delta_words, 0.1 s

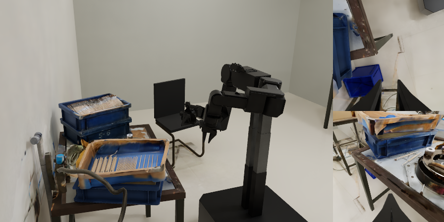R 97 769 1868, -49 26 -83, -86 -1 51, 0. L 193 680 1449, -14 98 12, 99 15 -2, 20. Base. Camera 942, 0 34 94, 100 0 0

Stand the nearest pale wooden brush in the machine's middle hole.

R right 0 tipaway 0 L right 0 tipaway 0 B509496498
